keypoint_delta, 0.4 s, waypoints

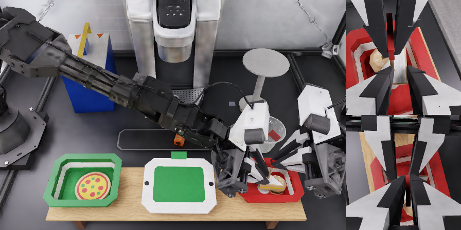R 196 468 307, -66 73 16, 21 -3 98, 4. L 173 517 306, 77 60 -21, -27 0 -96, 14. Camera 668, -1 74 68, 100 1 0

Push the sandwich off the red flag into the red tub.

R497491500496495502494496493 L501507501499504506497504497
